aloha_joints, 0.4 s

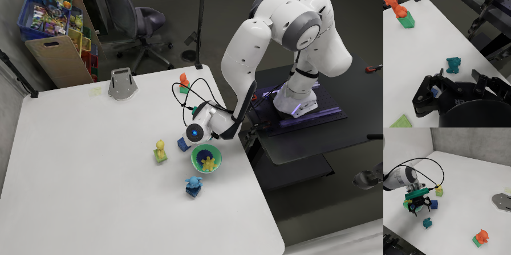R joints 9 40 2 -119 -30 127 -15, 437 15 88, -36 -44 -82, -79 62 1, 87. Camera 679 550 1040, -15 -52 -84, -96 27 0
[0.156, 0.701, 0.041, -2.081, -0.516, 2.217, -0.269, 0.99]

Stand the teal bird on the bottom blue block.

[0.174, 0.714, 0.018, -2.079, -0.519, 2.248, -0.261, 1.00]
